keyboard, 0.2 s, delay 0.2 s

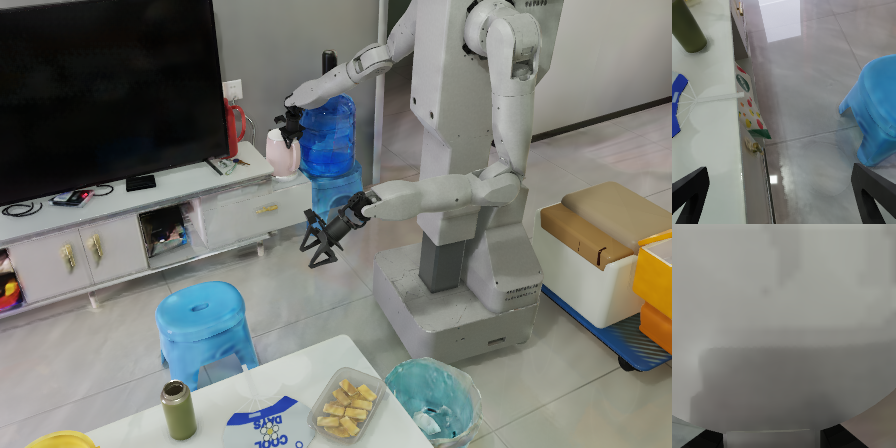R -203 1214 2405, -12 98 14, 73 -1 68, 33. L -79 1020 1329, -73 62 -29, -29 11 95, 89. Base. Camera 1270, 0 56 83, 100 0 0

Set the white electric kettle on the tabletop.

R> a1 r3 i1 j1 x33
